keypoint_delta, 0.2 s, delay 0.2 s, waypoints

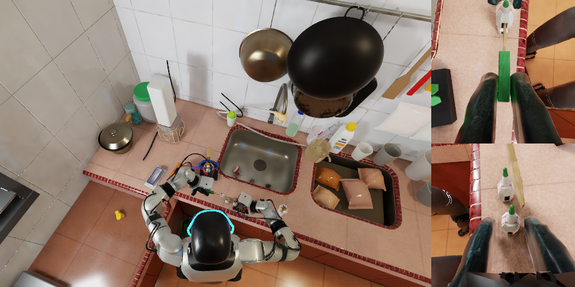R 121 1110 352, -69 64 33, 42 -1 91, 28. L -24 1035 393, 55 83 -12, -27 4 -96, 10. Camera 1131, 1 84 54, 100 -2 0

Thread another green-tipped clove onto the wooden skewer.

R500502500498500497502500505 L500500500503499511497500492
